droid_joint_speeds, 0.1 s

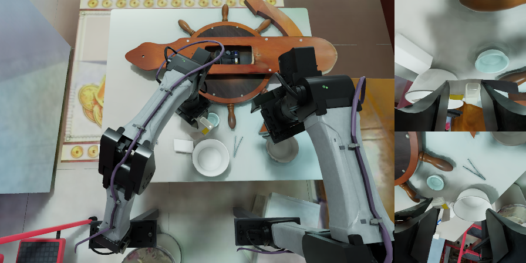R joints 5 95 92 -79 4 72, 310 -182 191, 15 -6 -99, -91 -39 -12, 69. L joints -28 134 118 -79 5 -74, 352 -16 69, -11 -5 -99, 72 -70 -4, 41. Camera 148 -1 768, 23 -1 -97, -1 -100 1

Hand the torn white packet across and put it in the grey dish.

[0.09, 0.13, -0.15, 0.11, -0.09, 0.75, 0.27, -0.08, -0.13, -0.20, 0.09, 0.03, -0.81, 1.00]
